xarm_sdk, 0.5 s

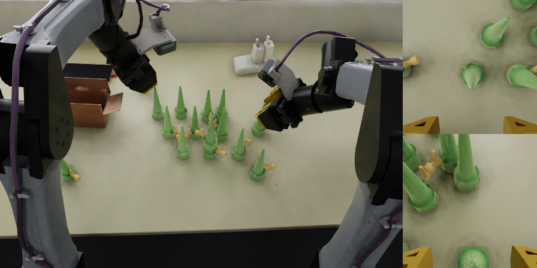R 390 -148 89, 35 65 -67, 87 -49 -2, 42. L 427 110 139, 19 -34 -92, -86 -51 1, 34. Camera -118 3 705, 58 -2 -81, 0 -100 2
right.set_servo_cartesian([390.3, -148.1, 88.6, -178.5, -47.6, 59.4])
right.set_gripper_position(380)
left.set_servo_cartesian([427.4, 109.7, 138.6, 179.5, -22.7, -59.1])
left.set_gripper_position(309)

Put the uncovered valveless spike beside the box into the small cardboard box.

right.set_servo_cartesian([391.7, -148.2, 89.4, -178.5, -47.4, 59.5])
right.set_gripper_position(384)
left.set_servo_cartesian([436.2, 98.8, 101.6, 179.8, -23.0, -58.7])
left.set_gripper_position(308)
